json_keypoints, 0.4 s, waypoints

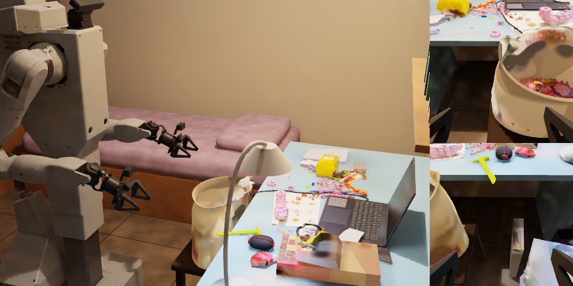R 438 -244 98, 92 2 -40, 1 -100 -1, 89. L 450 239 115, 93 -2 -37, -3 -100 -2, 89. Base. Camera 1169 -1682 905, -29 89 -34, 95 30 0
{"right": {"points": [328.2, -245.6, 146.0, 437.3, -189.0, 98.3, 438.7, -298.4, 97.0]}, "left": {"points": [338.0, 241.6, 159.2, 448.2, 185.1, 114.3, 451.0, 293.8, 116.0]}, "base": [0.0, 0.0, 0.000]}

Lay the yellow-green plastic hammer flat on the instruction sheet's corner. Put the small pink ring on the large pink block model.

{"left": {"points": [337.7, 241.6, 159.0, 447.9, 185.1, 114.0, 450.7, 293.8, 115.7]}, "base": [19.7, 0.0, 0.000]}
